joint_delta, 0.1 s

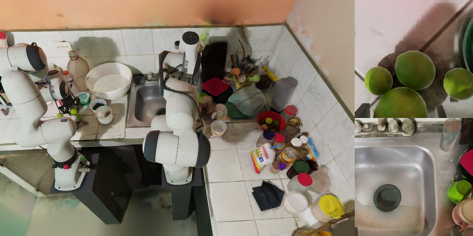R joints -6 -63 -6 -161 0 126 -10, 354 -359 409, 49 0 -87, -1 -100 0, 88. L joints 15 14 -1 -150 1 163 -33, 416 407 27, 0 0 -100, 71 -70 0, 66. Camera -599 -267 1189, 62 -3 -78, -5 -100 0

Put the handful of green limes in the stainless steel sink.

L500500501500500500501495
